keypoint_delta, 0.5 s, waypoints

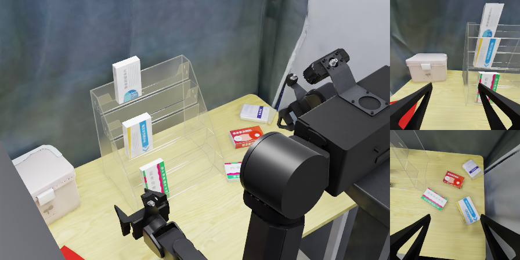R 287 1063 1242, -36 82 45, 78 0 63, 99. L -162 1096 949, -60 0 80, 80 -3 60, 89. Camera 1270, 0 67 74, 100 0 0

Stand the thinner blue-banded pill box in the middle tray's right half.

R500500500 L499497494504502504496499499
